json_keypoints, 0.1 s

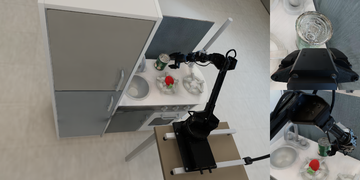R 435 -67 59, 32 54 -78, 95 -23 23, 53. Camera -205 501 898, 45 -32 -83, -15 -95 28
{"arm": {"points": [396.5, -131.2, 152.8, 400.5, -58.6, 50.6, 469.7, -75.3, 67.6]}}

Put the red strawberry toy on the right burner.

{"arm": {"points": [383.5, -125.8, 181.2, 391.1, -60.2, 74.5, 456.2, -92.1, 84.7]}}
